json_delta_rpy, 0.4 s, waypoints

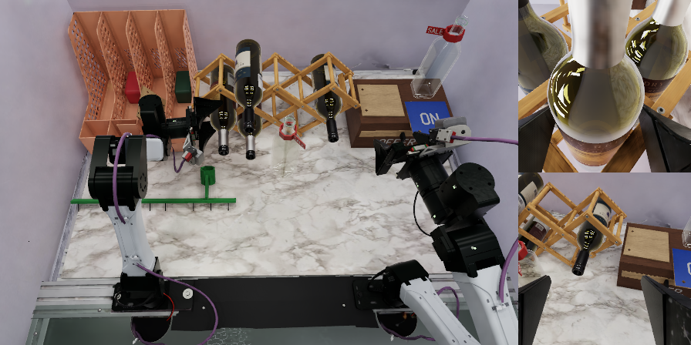R 246 -249 339, 98 22 0, 22 -98 0, 86. L 461 146 151, 13 -99 -3, -3 3 -100, 76. Camera -170 42 941, 49 -1 -87, -1 -100 0

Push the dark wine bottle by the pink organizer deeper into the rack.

{"right": {"position": {"x": -0.1, "y": 0.1, "z": 0.3}, "grip": 1.00}, "left": {"position": {"x": -3.0, "y": -2.9, "z": -26.4}, "rotation": {"roll": 0.2, "pitch": 6.1, "yaw": 0.0}, "grip": 1.00}}
